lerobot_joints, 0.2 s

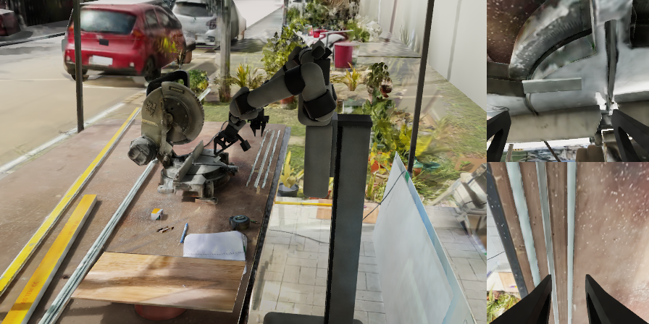R joints -70 78 -98 -64 -4 -19 -42, 271 -585 129, 0 -14 -99, 100 0 1, 29. L joints -63 -25 -87 -60 -57 -10 -64, 409 -290 140, 49 -11 -87, 25 97 2, 89. Camera 12 1789 853, 13 -93 -34, -99 -14 0
{"right_j1.pos": -69.9, "right_j2.pos": 78.4, "right_j3.pos": -98.0, "right_j4.pos": -64.2, "right_j5.pos": -3.7, "right_j6.pos": -19.4, "right_j7.pos": -42.0, "right_grip.pos": 32, "left_j1.pos": -63.3, "left_j2.pos": -25.2, "left_j3.pos": -87.4, "left_j4.pos": -59.9, "left_j5.pos": -57.3, "left_j6.pos": -10.4, "left_j7.pos": -63.6, "left_grip.pos": 99}

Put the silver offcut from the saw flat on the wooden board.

{"right_j1.pos": -69.9, "right_j2.pos": 78.4, "right_j3.pos": -98.0, "right_j4.pos": -64.2, "right_j5.pos": -3.7, "right_j6.pos": -19.4, "right_j7.pos": -42.0, "right_grip.pos": 33, "left_j1.pos": -62.5, "left_j2.pos": -27.0, "left_j3.pos": -87.0, "left_j4.pos": -57.4, "left_j5.pos": -58.1, "left_j6.pos": -11.3, "left_j7.pos": -62.6, "left_grip.pos": 100}
